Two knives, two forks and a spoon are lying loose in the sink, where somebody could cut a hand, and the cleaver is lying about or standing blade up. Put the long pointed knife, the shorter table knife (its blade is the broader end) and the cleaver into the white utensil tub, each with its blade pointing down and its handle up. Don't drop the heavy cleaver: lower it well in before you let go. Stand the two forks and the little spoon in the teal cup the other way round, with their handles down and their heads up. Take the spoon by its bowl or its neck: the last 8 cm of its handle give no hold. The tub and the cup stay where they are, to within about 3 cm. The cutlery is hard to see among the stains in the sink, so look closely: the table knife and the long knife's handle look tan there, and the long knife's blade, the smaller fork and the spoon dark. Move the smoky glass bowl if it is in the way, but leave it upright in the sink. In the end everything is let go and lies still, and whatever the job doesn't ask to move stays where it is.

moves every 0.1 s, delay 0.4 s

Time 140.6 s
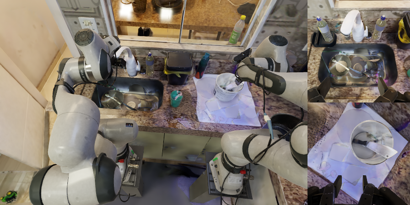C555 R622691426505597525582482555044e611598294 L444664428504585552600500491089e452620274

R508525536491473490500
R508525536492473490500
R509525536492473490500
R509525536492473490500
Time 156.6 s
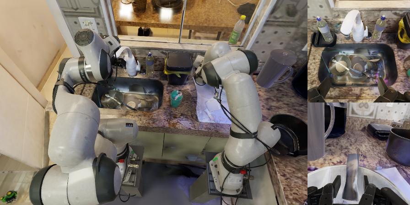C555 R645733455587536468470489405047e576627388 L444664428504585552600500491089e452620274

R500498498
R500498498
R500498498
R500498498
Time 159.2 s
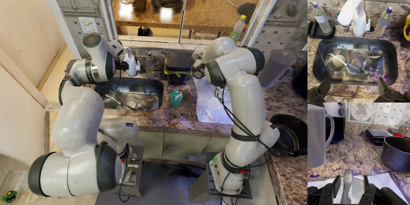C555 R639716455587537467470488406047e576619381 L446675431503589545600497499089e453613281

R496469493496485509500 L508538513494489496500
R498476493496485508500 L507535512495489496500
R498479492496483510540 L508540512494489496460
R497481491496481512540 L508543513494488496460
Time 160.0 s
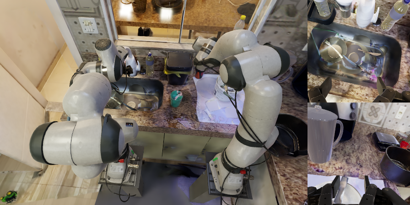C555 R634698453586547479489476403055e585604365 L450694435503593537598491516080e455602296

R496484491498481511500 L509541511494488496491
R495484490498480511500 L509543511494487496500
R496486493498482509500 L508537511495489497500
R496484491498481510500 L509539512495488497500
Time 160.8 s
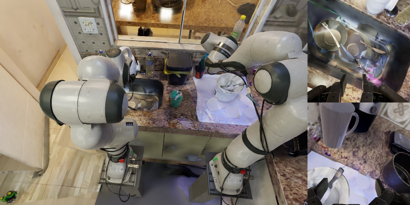C555 R632690445577564498524468408089e602593341 L454717438502596526592489537034e455593321

R499485492500482509500 L510538512496488497500
R500484490501481509500 L509541512496488498500
R500484488501481510500 L510544512495487499500
R501486491501483508500 L509538511496489499500
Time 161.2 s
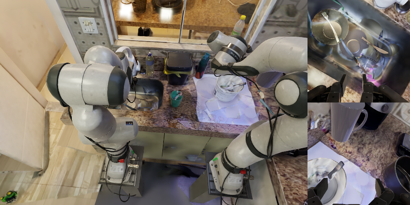C555 R630686441570571507541467415089e611592329 L456728439501598522587488547034e455592335

R501485489501482509500 L511542511496488499500
R501484488501481509500 L511545511497487498500
R501486490502483508500 L510539511497488499500
R501486488502482509500 L510543510497488499500
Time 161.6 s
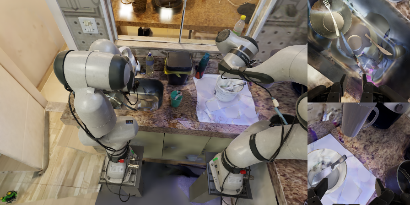C555 R628683435560579516560470426089e622595315 L459741440500599516580490559034e453593351

R499486486502481509500 L511545510497487499500
R500487488502483508500 L512540509498489500500
R499487486503482509500 L513543508498488500500
R498487484503481510500 L513546508498488501500
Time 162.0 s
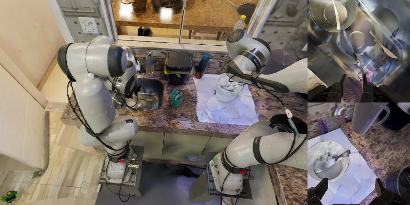C555 R627680431551583523572473436089e630599304 L460751441498599513574492566034e450596364

R498489486503484510500 L511539508499489501500
R497488484503483510500 L511542507499489502500
R497488484503483510500 L510542507499489502500
R498489485503484509500 L509538507500490502500
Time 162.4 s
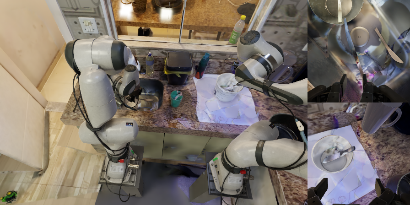C555 R626677426541586530584478450089e639608293 L463762441497600509566495575034e450602377

R500489485503486508500 L508535507500491502500
R501490485503487507500 L506530507501492502500
R502491486503489506500 L505526507501493502500
R503492488503491506500 L505521506501494502500
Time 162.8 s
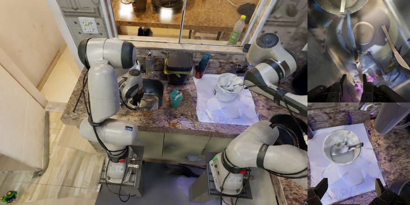C555 R624675421527589536593486466089e646619283 L466774441495600506557498582034e456609387

R504492490502493505500 L505517506501495501500
R506493493501496503500 L504511506501496501500
R506493494501496503500 L503509506501496500500
R506494494501496503500e505519492 L502508506501496501500
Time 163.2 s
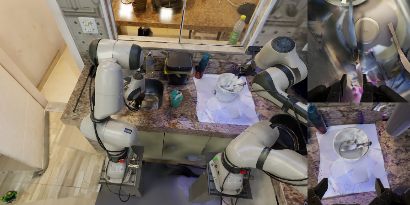C555 R623674417516590541598492480089e651629277 L467782441493600505552500586034e461615393

R507494493501495504500e506521492 L502509505502496501500
R506493492502494504500 L503510504502496501500
R505493493502495504500 L504510504501496500500
R505493496502497503500 L504507504501497500500
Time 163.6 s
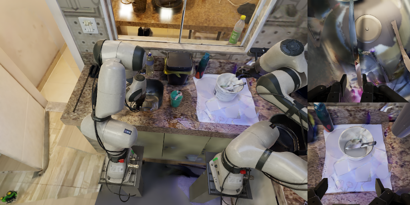C555 R622673414509590543599496487089e654637273 L468786441492600504549501587034e464619396

R506494498 L503505506501497500500
R507495500 L503502506
R508495501 L503501505
R509495502 L503501504
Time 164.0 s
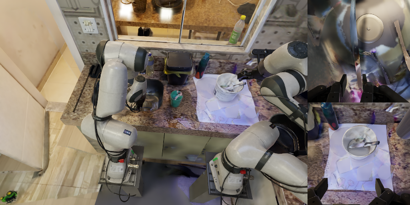C555 R621673412504590544600498493089e655641272 L468788441491600503548501588034e466620397

R509495502 L503501504
R508495502 L503501503
R507495501 L503501502
R505497501
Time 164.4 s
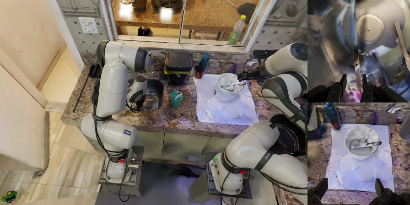C555 R621672411503589545600500495089e656644271 L468789441491599503547501588034e466621398

R502499501
hold
L498499501
hold
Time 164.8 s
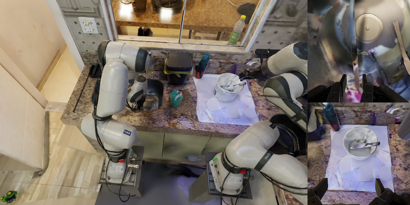C555 R623671411503589545600500494089e655644270 L469789442491599504545501589034e467621398

hold
hold
hold
hold
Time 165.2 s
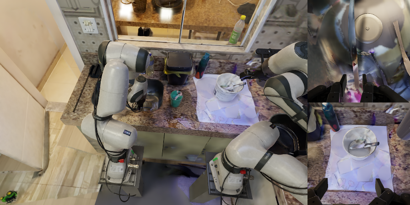C555 R623671411503589545600500493089e655644270 L469789442491599504545500589034e467622398

hold
hold
hold
L500511499501499501506
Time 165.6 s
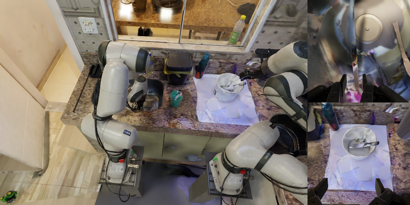C555 R623671411503590544600500493089e655643271 L469789442491599504545500589034e467622398

L500522499501497502506
L501526499501496502500
L502528499501496502500
L502532501501496503500
L500536503502495503500
L500535503502495503500
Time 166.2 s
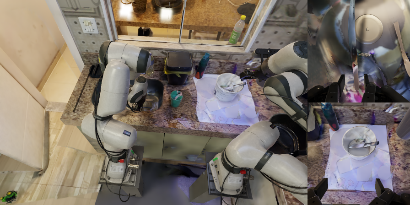C555 R623671411503590544600500493089e655643271 L469791442490599505544500590040e469623398

L500534503502495503500
L499528502502496503500
L499523503501497502500
L499517503501497502500
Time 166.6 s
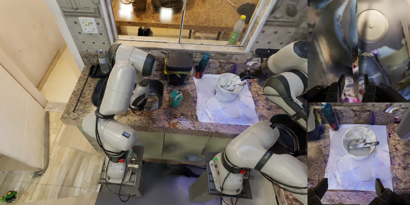C555 R623671411503590544600500493089e655643271 L469799441487599505540500592040e476631402

L499512503
L498508502
L498505501
L498504501501499500460
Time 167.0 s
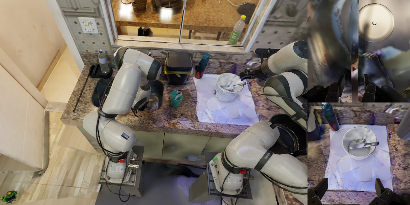C555 R623671411503589545600500493089e655643271 L469805441485599506538501592040e481637403

L499503500501499500460
L499503500501499500464
L499503499500499500475
L500502499500499500485
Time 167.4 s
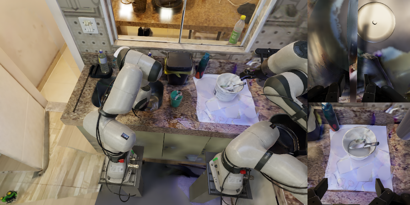C555 R623671412503589545600500493089e655643271 L469807442484599506537501593038e482639404

L500502499500500500487
L500502499500500500487
L500502499500500500487
L500502499
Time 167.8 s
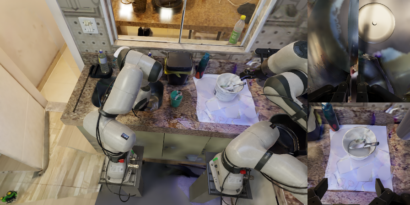C555 R623671412503589545600500493089e655643271 L469807442484599506537500593014e482639404

L500502499
L499502499
L499502499
L499496499
L499489499
L499470499
L499450498
L500440498
L499434495
L498446492
L497460490497502501490
L496474489497502501490
L496483489497503501490
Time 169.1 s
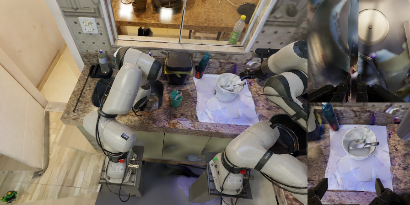C555 R623671412503589545600500493089e655643271 L470799445485598508535497594014e481633401

L496487491497503501490
L496487492497503501490
L498487495498502501490
L499488497
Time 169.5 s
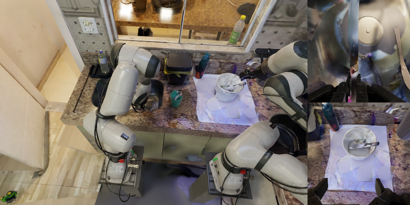C555 R623671412503589545600500493089e655643271 L470793444485598508534497594014e479626397

L500491499
L500496500
hold
L499503501
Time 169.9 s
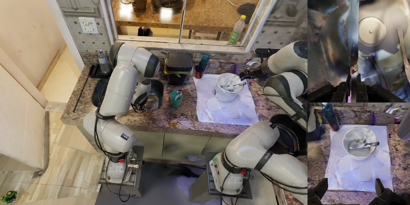C555 R623671412503589545600500494089e655643271 L469791442484598506536500593014e478624396

L499504501
L499504501
L500504501
L500504501
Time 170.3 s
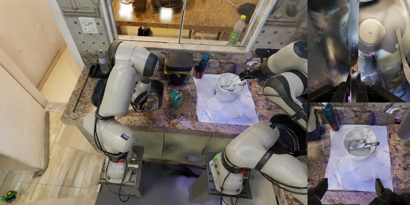C555 R623671411503589545600500494089e655643271 L469788442484599506537500593014e477622394

L500504501
L500503502
L501503503
L501502503
L502501504
L502501504
L502500503
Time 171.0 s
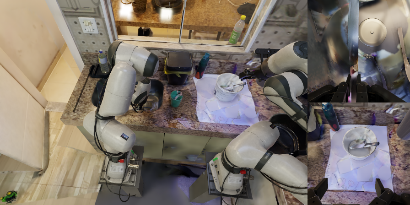C555 R623671411503589545600500494089e655643271 L469789441483598505536501593014e477622395

hold
hold
hold
hold
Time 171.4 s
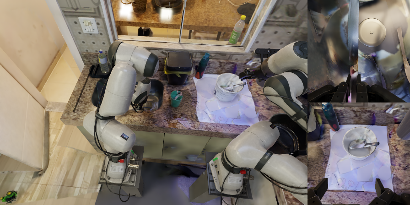C555 R623671411503589545600500493089e655643271 L469789442483598506536501593014e477623395

L509490503500499499490
L517480507500498499490
L531461512500496499490
L541445514499495499490
L548431514498494498490
L551424512498493497490
L549423509498492496490
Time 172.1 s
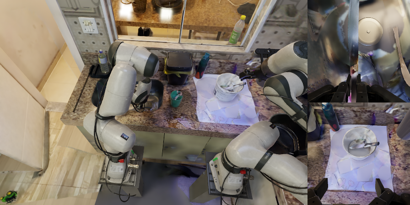C555 R623671411503589545600500493089e655643271 L471788444484599507536499593014e477621394

L546424507498491496490
L544430504498491496490
L544434502498491495490
L545438500497492494490
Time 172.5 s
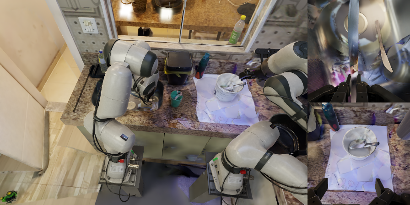C555 R623671411503589545600500493089e655643271 L488770451488599507532498595014e475612384

L546441498497492493490
L548443496496493492490
L549445495496493492490
L551448493495494491490
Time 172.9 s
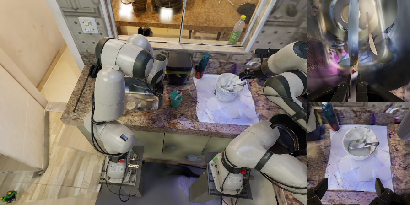C555 R623671411503589545600500493089e655643271 L501753454493600506526497596014e472605376

L553450491495495491490
L554452490495496490490
L555453489494497490490
L555455488494497489490
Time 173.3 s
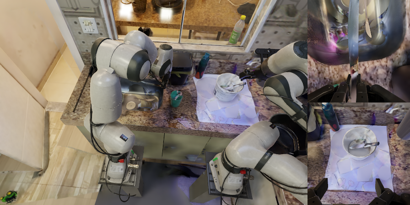C555 R623671411503589545600500493089e655643271 L517738455502600503521496598014e470601370

L555455489494498488490
L549460490494499489490
L544464491495500490490
L538468492495500491490
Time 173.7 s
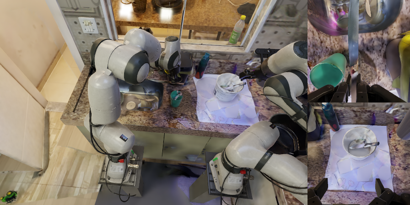C555 R623671411503589545600500493089e655643271 L538724453516599499516498599014e470600366

L537470493496501491490
L537471493496501491490
L537472494496502491490
L538473495495502491490
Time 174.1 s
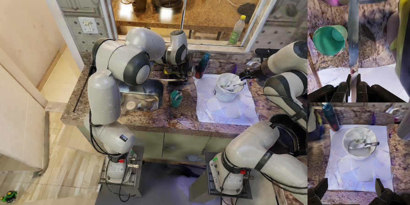C555 R623671411503589545600500493089e655643271 L554714450529596496514500599014e471600365

L540474496495502491490
L540475497495502491490
L541475498496503491490
L542475498496503490490
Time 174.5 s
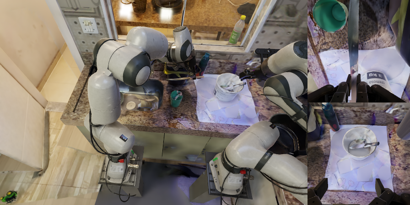C555 R623671411503589545600500493089e655643271 L566706448539592494514501599014e472600365

L541475498496503490490
L542475498496504490490
L542475498496504490490
L542475499496504490490
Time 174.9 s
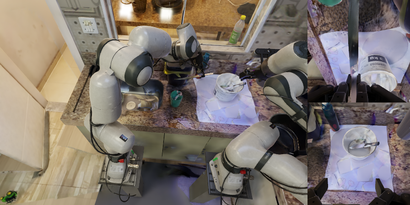C555 R623671411503589545600500493089e655643271 L577700447547588491515502599014e474601366

L543476500496504490490
L543476500496504490490
L543476500497504490490
L544476501497504490490
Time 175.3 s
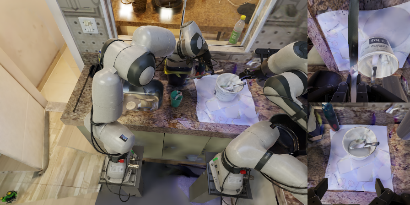C555 R623671411503589545600500493089e655643271 L590693445557582488517503599014e477603369

L545475501497505489490
L545475501497505489490
L546477501497505489490
L547478502497505489490
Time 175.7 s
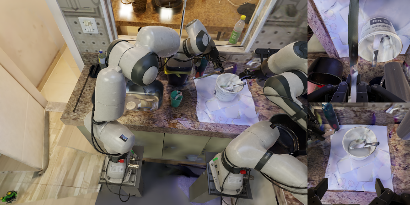C555 R623671411503589545600500493089e655643271 L603687444565575484519504598014e480606372

L547479502497505489490
L549482502497505489490
L551486502498506488490
L551488503498506488490
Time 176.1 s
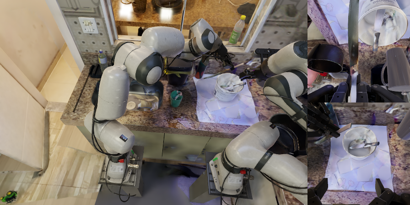C555 R623671411503589545600500493089e655643271 L616680443572567481522504597014e484610376

L547502504498505489490
L544514506498505489490
L539521507498504490490
L529529509499503492490
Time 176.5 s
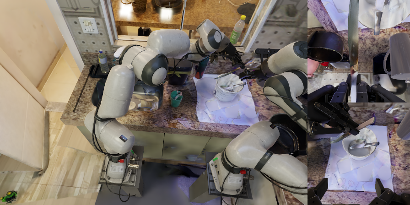C555 R623671411503589545600500493089e655643271 L630677442578558477526504596014e490617380

L520534510500502494490
L513536511501501496490
L508537510501500497490
L505537509
